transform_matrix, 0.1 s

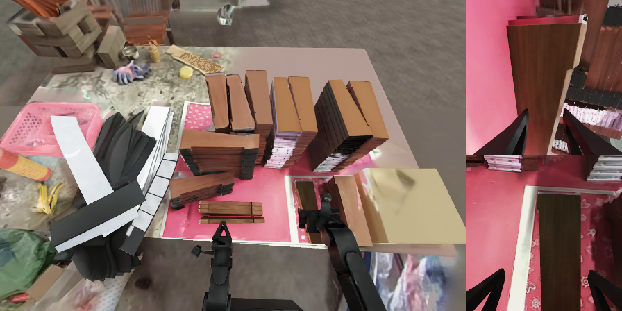R 735 -149 88, 59 7 -81, 8 -100 -3, 90. L 673 181 55, 95 1 -31, 31 3 95, 38. Base. Camera 612 138 806, 43 2 -90, 3 -100 -1
right matrix: 0.807 0.076 0.585 0.735 0.042 -0.997 0.072 -0.149 0.589 -0.033 -0.808 0.088; gripper: 0.090
left matrix: -0.023 0.314 0.949 0.673 0.999 0.033 0.014 0.181 -0.027 0.949 -0.314 0.055; gripper: 0.038
base: 0.000 0.000 0.000

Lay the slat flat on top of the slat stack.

right gripper: 0.092
left matrix: -0.021 0.328 0.944 0.663 0.999 0.032 0.011 0.180 -0.026 0.944 -0.329 0.050; gripper: 0.052
